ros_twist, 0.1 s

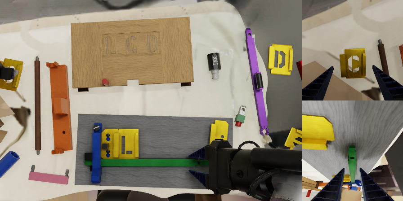R 208 -126 38, -1 46 -89, -100 -1 0, 36. L 459 390 23, 24 -10 -97, -19 -98 5, 88. Camera 304 1 749, 10 -3 -100, 0 -100 3

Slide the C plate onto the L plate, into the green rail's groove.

right_twist: {linear: {x: -0.006, y: 0.020, z: -0.033}, angular: {x: 0.00, y: 0.00, z: 0.00}}
right_gripper: {position: 0.035}
left_twist: {linear: {x: 0.010, y: -0.010, z: -0.049}, angular: {x: 0.00, y: 0.00, z: 0.00}}
left_gripper: {position: 0.089}
